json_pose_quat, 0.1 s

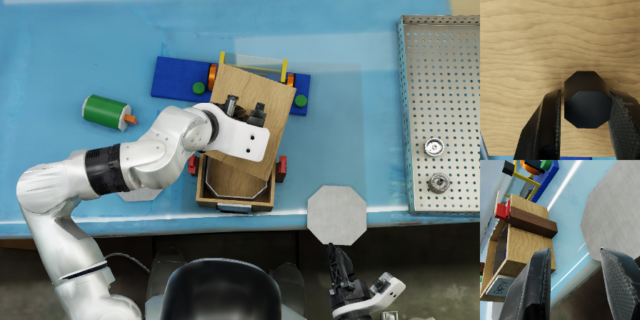R 151 -176 70, 91 27 -31, -11 -55 -83, 30. L 328 8 189, 39 -41 -82, -85 18 -50, 26. Camera 81 -17 955, 24 2 -97, 10 -99 0
{"right": {"position": [0.151, -0.176, 0.070], "rotation": [0.366, -0.750, 0.299, -0.462], "gripper": 0.030}, "left": {"position": [0.328, 0.008, 0.189], "rotation": [0.037, -0.567, 0.768, -0.295], "gripper": 0.026}}

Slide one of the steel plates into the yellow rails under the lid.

{"right": {"position": [0.134, -0.176, 0.064], "rotation": [0.417, -0.693, 0.351, -0.471]}, "left": {"gripper": 0.000}}
